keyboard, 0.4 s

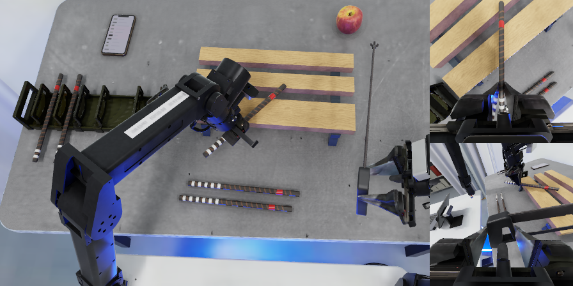R 228 699 216, -84 53 11, 27 24 93, 56. L -26 757 375, 19 96 19, 69 1 -72, 12. Camera 863, -8 91 41, 100 9 0

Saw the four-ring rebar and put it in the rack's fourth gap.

R> a20 f3 s6 k1 j2 x41 L> d11 f3 w34 k1 e33 j1 x12
